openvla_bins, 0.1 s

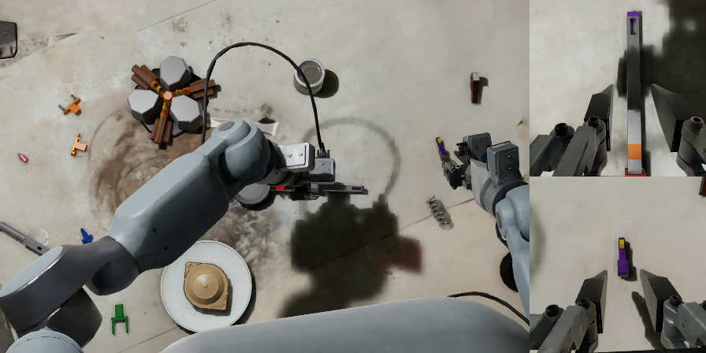R 363 -40 1198, -14 -34 93, 97 -24 5, 29. L 118 17 1195, 54 18 82, -2 98 -20, 31. Camera 1204, 0 -20 -98

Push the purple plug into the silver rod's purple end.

128 128 130 128 128 128 75 129 129 129 128 128 128 80
